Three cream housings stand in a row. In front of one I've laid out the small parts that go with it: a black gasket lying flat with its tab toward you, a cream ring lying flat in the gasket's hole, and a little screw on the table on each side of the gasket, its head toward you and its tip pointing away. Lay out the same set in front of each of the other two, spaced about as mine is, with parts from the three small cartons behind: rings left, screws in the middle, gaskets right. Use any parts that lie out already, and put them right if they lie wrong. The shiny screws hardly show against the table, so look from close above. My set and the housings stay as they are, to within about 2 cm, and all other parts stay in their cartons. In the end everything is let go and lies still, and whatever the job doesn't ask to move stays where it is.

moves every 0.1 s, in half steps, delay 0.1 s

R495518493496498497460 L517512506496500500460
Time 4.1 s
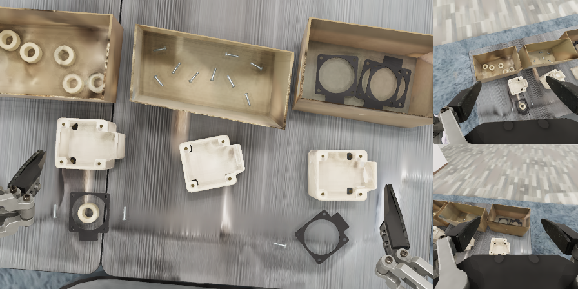C588 R548609247496557582600502504101e558517109 L451613256517583553597497474101e401520139

R488534483489496493460 L533524510492498501460
R483546478485494492460e532504512 L552532516488496503460
R481546480483492490460e540506517 L558540517484496504460e530548565
R481546480481490490460 L565540522482498502460e479538611
R485524492489494495464 L536524516490502503465
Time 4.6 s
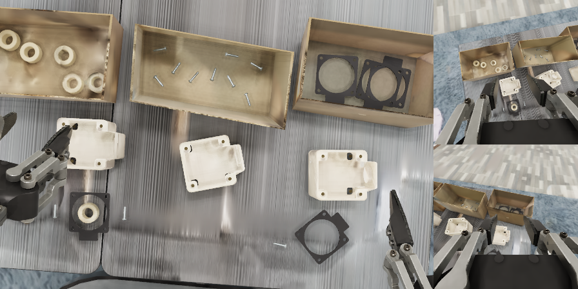C588 R546619242497567574600495509041e562518111 L461620258514589544598496478040e407528149

R491524491489494493479 L534522518491502505480
R490536483483492490490e526508519 L548538510481496506492e488522618
R486538484483490490500e529512525 L557536523481498508500e500524637
R482542484478486489500 L552534528483500508500
R481548478472484485500 L553536524483498506500
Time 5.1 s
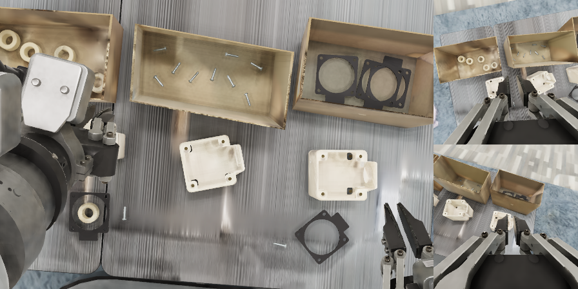C588 R543628237497577563598490517012e566521115 L473628261509595530598497481013e404533175

R480546482472484487500 L545532519485498506500e536512584
R478546483473482489500 L534526514489498505500e529506569
R481548480471482489500 L522520513495500505500
R484548482471482489500 L521516508494500503500
R482550482473480491500e526526563 L515514504
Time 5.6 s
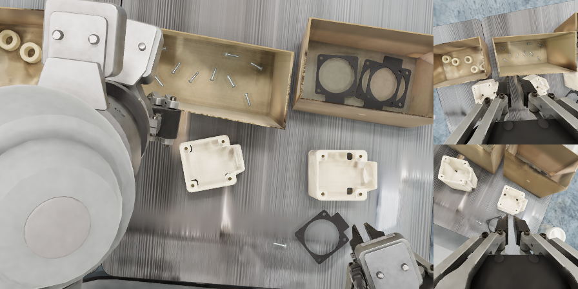C588 R538640230499592540593486535012e571526126 L482635265505598520599498483013e412536192

R481554480479478496500e571514584 L515510504496498500500e499492544
R491532489483488494500 L506506503e484486550
R496534486477486491500 L499506508
R491546477471478489500e608478725 L505510505498500502500
R510540481478480489500e558480660 L506508501e498490536
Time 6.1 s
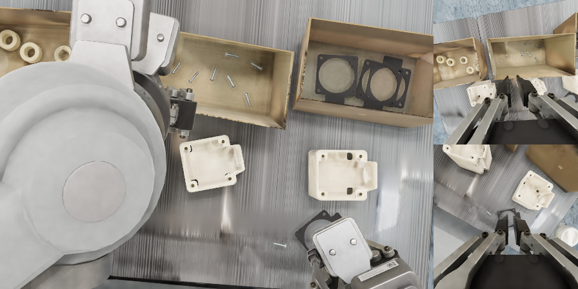C588 R532650226497598520588493547012e589528152 L485637266504598518599498484013e413535200

R517536492487482490500e514492599 L508504503e491486543
R501538488487488493500 L499504506500502504500
R490536487488490497500 L500506502
R491528489488492499500e489500560 L504504500e496488535
R499520494492494497500e495494555 L504504500e491482541
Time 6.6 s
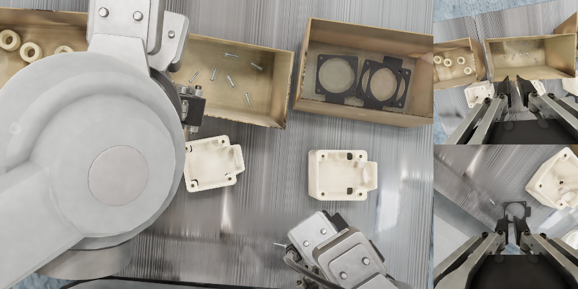C588 R531659221500600506581497558012e594527177 L487638266504599516599498485013e413533206

R500516502496494497500 L497502506
R498514496 L498504504498500502500
R497514494496498500500 L502504502e501490528
R497512494496498500500e495492541 L504504502e498486532
R498512500498496498500e496490551 L499502506
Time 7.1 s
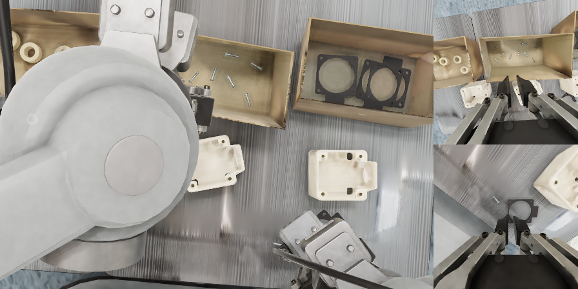C588 R531663219500600501580499561012e592527185 L488638266504599515599498485013e412531212

R500512504498494498500 L498504502
R498510500
R500506500 Le500490520
Re498496518 Le498490520
Re498494518 L497502504
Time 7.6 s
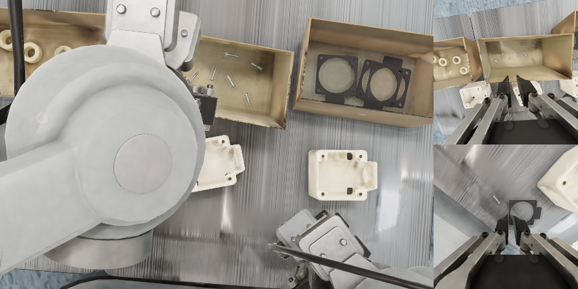C588 R530665219501600499578500562012e591526191 L489639266504599515599499485013e412529216

R502500504
hold
hold
hold
hold
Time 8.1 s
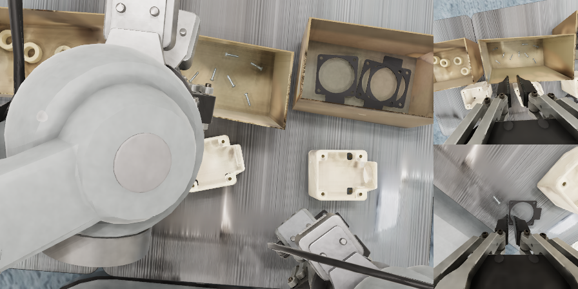C588 R530665219501600500578500562012e591525193 L488639266503599516599499485013e412529217

hold
hold
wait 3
R498510500 L505518505498504500500
R498522500 L513536510498506500500
R500524498 L518554518498510500500
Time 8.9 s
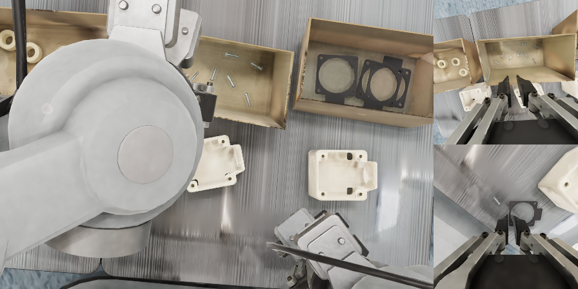C588 R530666220501600500578500562012e590525193 L489641267504599515599498483013e413529218

R503520496e485498528 L522564517496514498500e547496537
R501512494e490494531 L508544513498508500500e530490535
R504508502 L502534514500506502500
R504506502 L513538510498510498500
R502504498 L513536508498510500500
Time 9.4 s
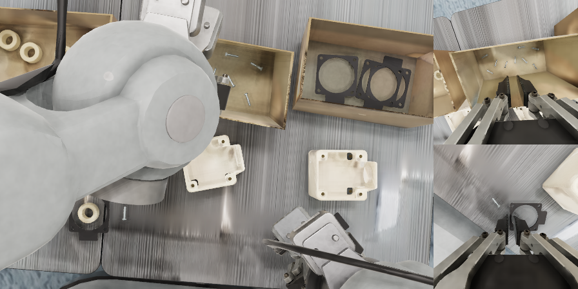C588 R530670220501600500578499562012e587525198 L494653271507599512597496475013e422528224

Re495492525 L503528512500506502500
R498502498500500500488e493492529 L507522505e525492521
R500504498500498498488 L506518503498504500500e521490522
R502502498500498498494 L505516507500506500500
L505516507
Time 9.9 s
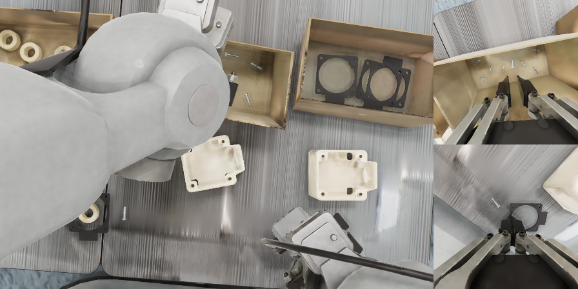C588 R530670220501600500578499562002e587524201 L496659272509599511596495471013e429527228

R500494498e501488524 L504516503500504500500
R500486498e505482528 L509516505
R500476502 L504512503
R500474502 L504508502e516492514
R502476498 L504504502e512492515
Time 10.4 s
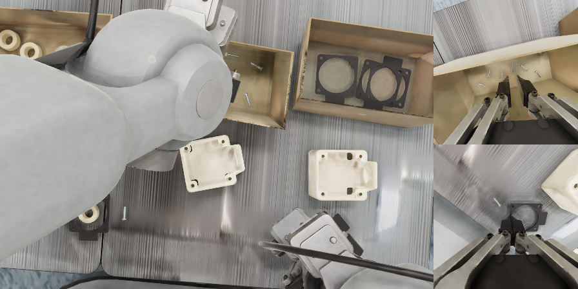C588 R530667220502600500578499563002e588522204 L496663273509599511595495470013e433527229

R500478498e511480523 L504502503
R500482500e506480530 L506502501
R502486504 L506502499
R502486500 L506502499
R504486498 L506502499
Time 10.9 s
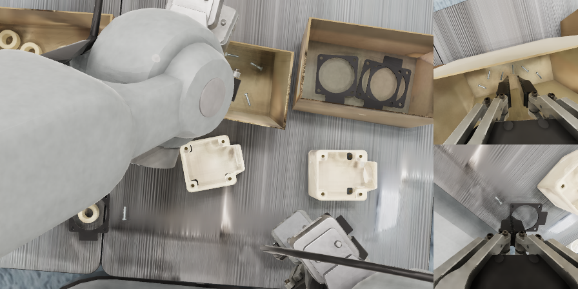C588 R529663220501600500578499563002e590519207 L496664274509599511595495469013e435526230

R504486498e505482522 L506502499
R502492500e501486522 L504500500e507494509
R502496502 L504500498e505494509
L504498500
L508500497
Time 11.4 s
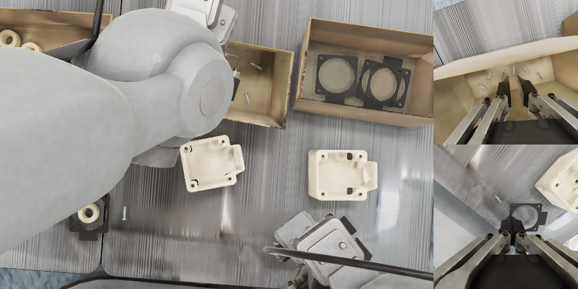C588 R530661220502600500578499563002e590517210 L496664274509599511595495469013e435525231

L505500495
L504500498
hold
hold
hold
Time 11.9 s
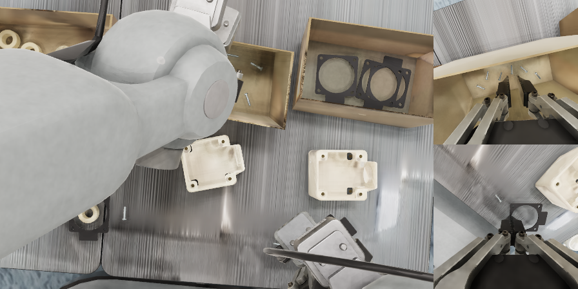C588 R530661219502600500578499563002e590517210 L497664274509599511595495469013e436526231

hold
L502512502500502500500
L502524504500504500500
L497524504
L492522501
L494516501
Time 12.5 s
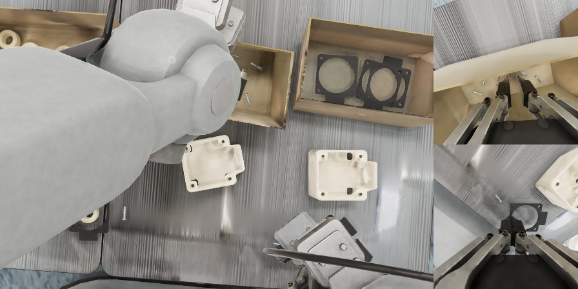C588 R530661219502600500578499563002e590517210 L499668275510599511594494467013e440526231

L496512498
L494508501
L496504498
L498502498500500500492
L498502498500500500492
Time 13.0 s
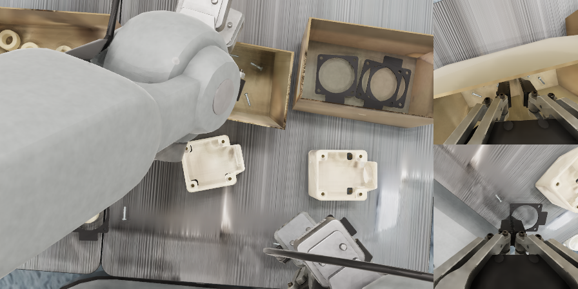C588 R530661219502600500578499563002e590517210 L498669275509599511594495467013e443526230

L498496498500500500495
L496488497
L495460495
L497434494
L506450499500500498507
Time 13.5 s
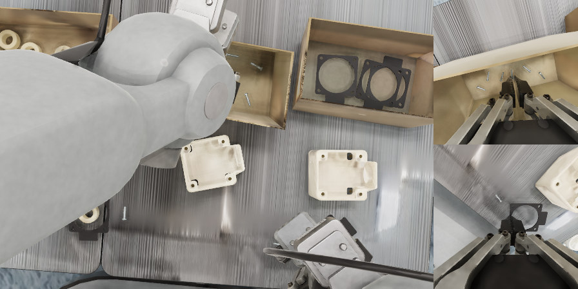C588 R530661219502600500578499563002e590517210 L496665274508599511595496468004e437526231

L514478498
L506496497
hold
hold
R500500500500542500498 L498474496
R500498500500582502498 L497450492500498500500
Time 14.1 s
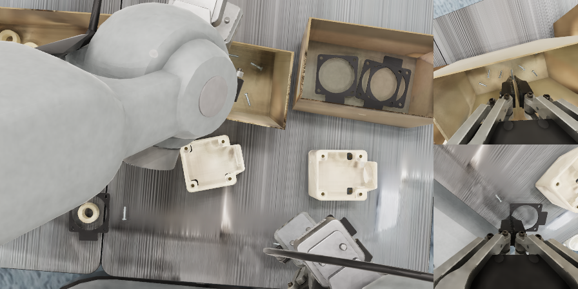C588 R530661220502600500582499558002e591517209 L497660273508599510595495468004e431524233

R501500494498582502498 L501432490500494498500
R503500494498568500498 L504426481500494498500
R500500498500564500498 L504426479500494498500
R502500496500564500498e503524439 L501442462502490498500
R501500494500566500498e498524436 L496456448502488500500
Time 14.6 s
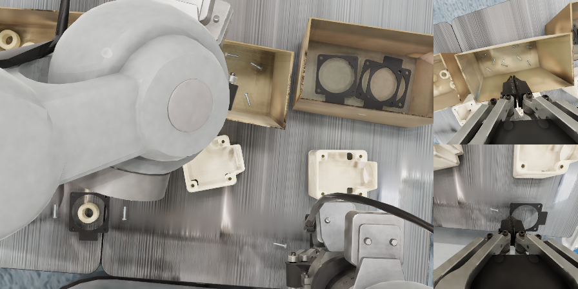C588 R529660220501600499600499495002e593522197 L494644269507599511596497474002e419521233

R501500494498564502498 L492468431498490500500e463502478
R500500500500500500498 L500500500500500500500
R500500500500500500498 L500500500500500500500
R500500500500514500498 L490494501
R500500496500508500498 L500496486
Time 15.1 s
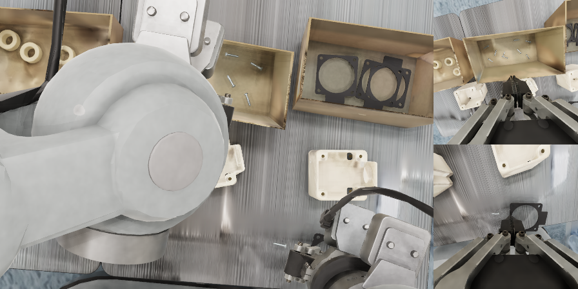C588 R529660220500600499595499468002e592525190 L493640263505599512598497479001e414521231

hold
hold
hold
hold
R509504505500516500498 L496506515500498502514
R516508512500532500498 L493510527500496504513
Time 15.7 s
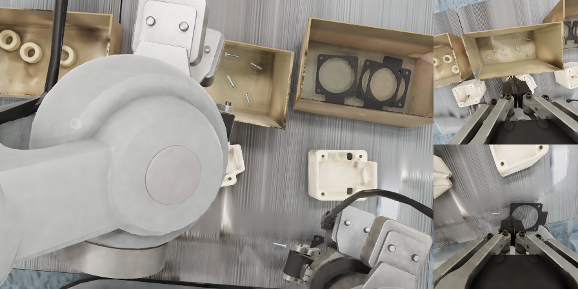C588 R529660220500600499593500464002e592526188 L493640262505599511598497479003e414521230

R518510512498540500498 L491526543503492506509
R515510510498540500498 L490540552505488509500
R511510509500538500498 L485548544505488511500
R511508507500538500498 L484548532505488509500
R509508505498540500498 L484544520503490508500
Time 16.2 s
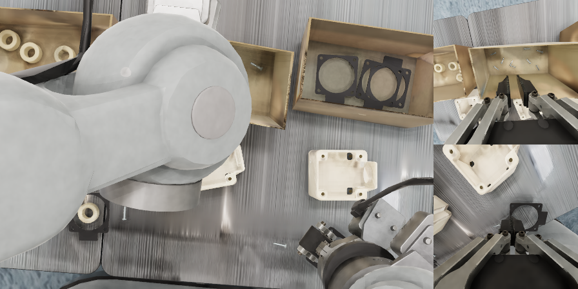C588 R532662223500600499576500435002e590528184 L491648272498599515599504487014e422523231

R509508509498540500498e484516470 L487540512503492506500
R509510507500538500498e482516468 L491530509503496506500
R510510503500540500498 L491526505502496504500
R508510503500540500498 L497520504
R507510507500540500498 L494518503500498504500
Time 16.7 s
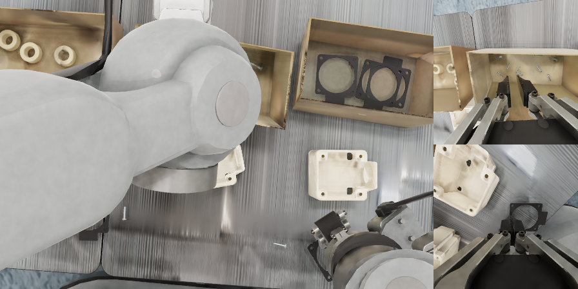C588 R534664225499600499548499412002e587531178 L488656274493598517599508493014e430526230

R507510505498538500498 L496516502
R509512505498538500498 L498514502
R509512507500540500498 L496514500502498502500
R509514505500540500498 L498512500
R508518503500538500498e466518472 L500512498
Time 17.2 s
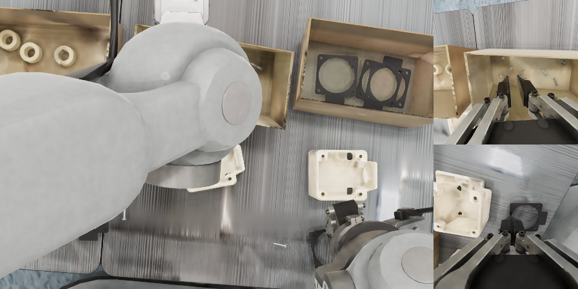C588 R536666227499600499514499401002e582534174 L487659275491598517599510495014e433527229

R509520505500536500498e460518473 L498512502
R506518499500522500498 L498512502500498502500
R504514498500508500498 L498512502
R502510498 L498512502
R500506500 L496512502
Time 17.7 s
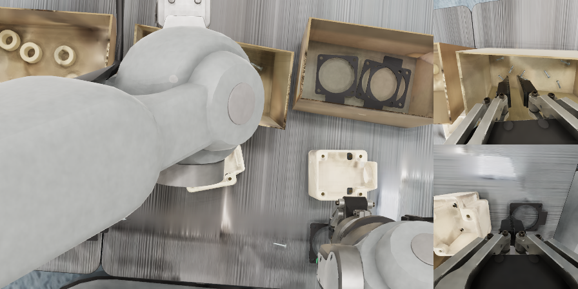C588 R537670228499600499495499400002e576536170 L487662276490598517599511496014e436527229

R500502500500500500518 L498514500
R500500502500500500518 L500514500500500502500
R500492502500500500514 L498508500
R498484504500500500505e498500484
R500466502e507498477
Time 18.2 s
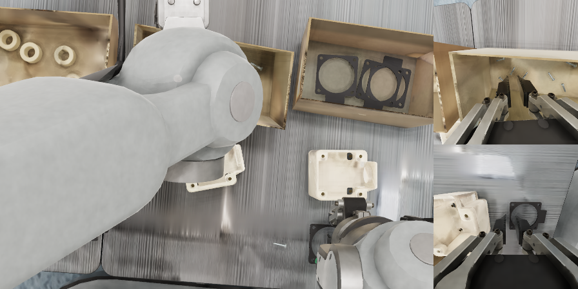C588 R537669228499600498495498400018e576536170 L486664276489598517599511497014e439528228

R496454500
R492466501502484502494
R486484498502466502494
R483494490500460500500
R488496497502462500500e507496505
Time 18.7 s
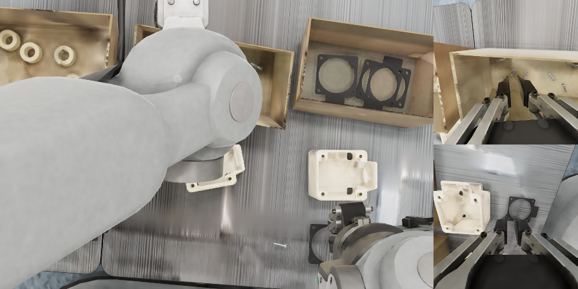C588 R535662227498600498510498400014e580535168 L486664276489598517599512497014e439528228

R490496499502462500500e507496505
R489498491500462500500
R491498493500460500500
R494498499500462500500
R494498499500462500500
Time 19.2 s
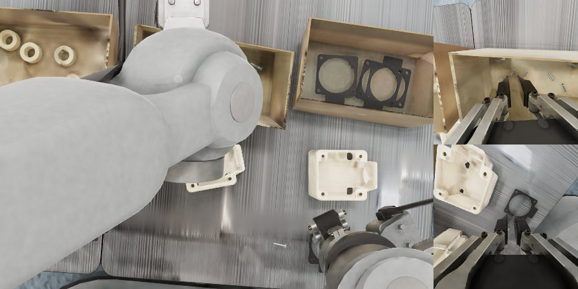C588 R532662225498600498544499410013e583534170 L486664276489598517599512497014e439528228

R494496499500462500500
R494498499502460500500
R494498499502460500500
R494498497500462500500e505496509
R494498501502462500500e503498510
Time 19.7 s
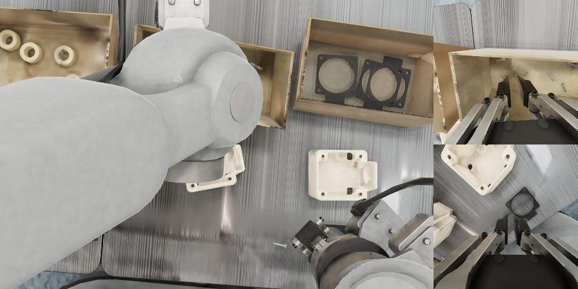C588 R530661224499600498572499431013e586532175 L486664276489598517599512497014e439528228

R494500499500462500500
R492500499500462500500
R496500502502462500500
R498500498502462500500
R496500498500462500500
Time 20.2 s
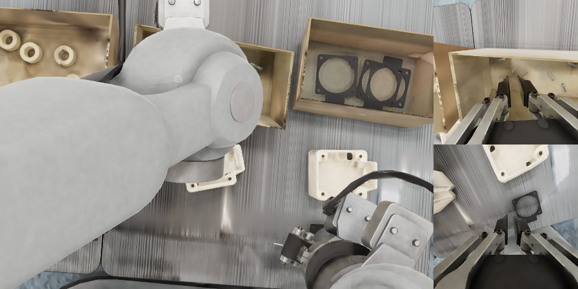C588 R528661223500600498591500459013e587531179 L486664276489598517599512497014e439528228

R494500501500460500500
R496500502502460500500
R498502498500462500500e504496514
R498502496500462500500e504496514
R496502498500464500500
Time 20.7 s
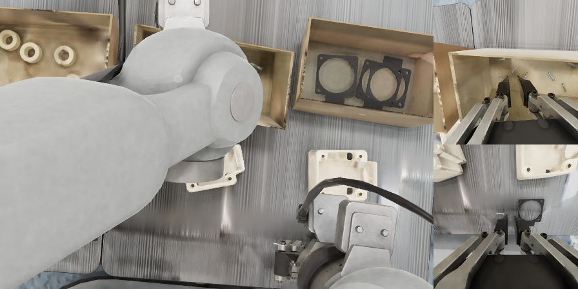C588 R526661222500600498600500494013e588529184 L486664276489598517599512497014e439528228

R496502498500462500500
R498502500502462500500
R498504498500462500500
R498504496500460500500e502484548
R498504500500460498500e499482555
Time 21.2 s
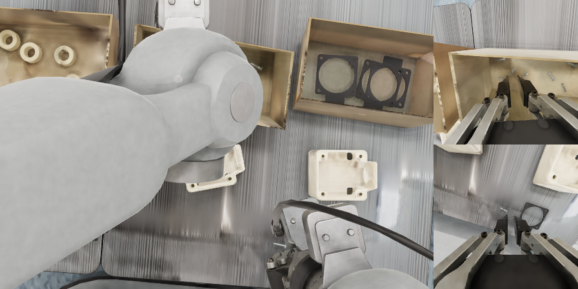C588 R524662221500600499596501528013e589527190 L486664276489598517599512497014e439528228

R498504502500460498500
R496504502502462500500
R500506500502462500500
R498508496500462500500e487480558
R498508500500462498500e480478567
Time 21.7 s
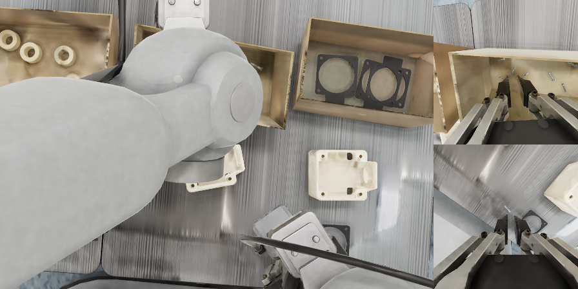C588 R523663220500600499580500559013e588524201 L486664276489598517599512497014e439528228

R502510504500460498500
R504512502500462498500
R506508501500476498500
R504504502500492498500e489490526
R504502503e494492519
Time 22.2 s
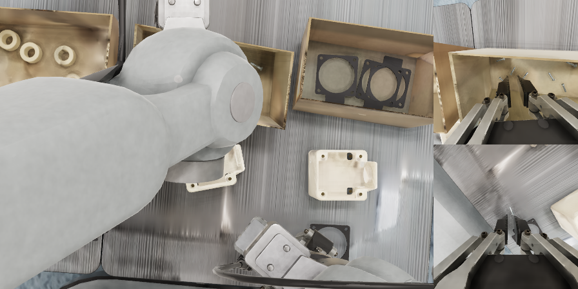C588 R522665219501600499561500579013e583521211 L486664276489598517599512497014e439528228

R505500505
R506500503
R506500503
R504500502
R504500502
hold
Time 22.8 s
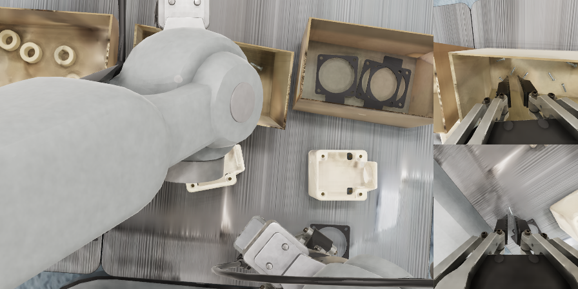C588 R522665220501600499561500579013e582520213 L486664276489598517599512497014e439528228

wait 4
R502512500 L498510502502496500500
R504524502 L498522504502494500500
R500526498 L496524502
R495522495 L491520505
R495514495e480500517 L491512505
R493510495e482496520 L492508503
